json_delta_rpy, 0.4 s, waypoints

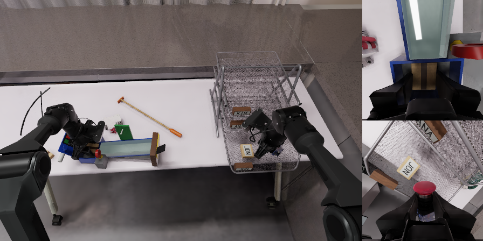R 343 -319 146, 23 -17 -96, 65 -71 28, 27. L 411 322 27, -1 -10 -100, -99 14 0, 42. Camera 7 -2 773, 57 -4 -82, -4 -100 1

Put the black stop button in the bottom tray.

{"right": {"position": {"x": -13.1, "y": -41.5, "z": -37.7}, "rotation": {"roll": -5.7, "pitch": -6.5, "yaw": -30.2}, "grip": 0.18}, "left": {"position": {"x": -0.3, "y": -0.1, "z": -0.2}, "rotation": {"roll": -0.1, "pitch": 0.0, "yaw": 0.4}, "grip": 0.35}}
